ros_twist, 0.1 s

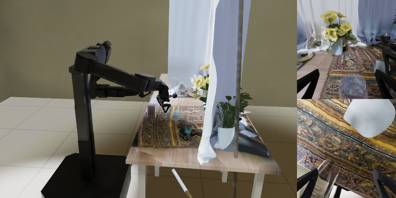R 487 39 96, 0 19 -98, 37 -91 -17, 96. L 372 215 174, 100 4 9, 5 -100 -5, 99. Camera 558 -1765 825, -9 93 -34, 100 10 0

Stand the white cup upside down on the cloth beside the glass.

right_twist: {linear: {x: 0.052, y: -0.034, z: -0.003}, angular: {x: 0.37, y: -0.80, z: 0.51}}
right_gripper: {position: 0.097}
left_twist: {linear: {x: 0.000, y: 0.000, z: 0.000}, angular: {x: 0.00, y: 0.00, z: 0.00}}
left_gripper: {position: 0.100}
